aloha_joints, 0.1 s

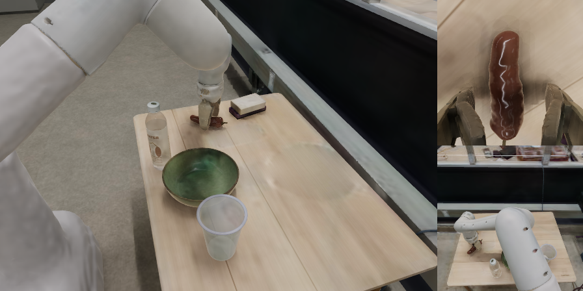R joints 24 59 48 67 -42 69 -70, 592 239 13, -1 0 -100, 65 76 -1, 86. Camera 334 -622 621, 25 74 -62, 95 -32 0
[0.419, 1.022, 0.835, 1.170, -0.732, 1.202, -1.220, 0.50]

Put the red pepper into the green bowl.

[0.421, 1.020, 0.833, 1.175, -0.740, 1.199, -1.213, 0.26]
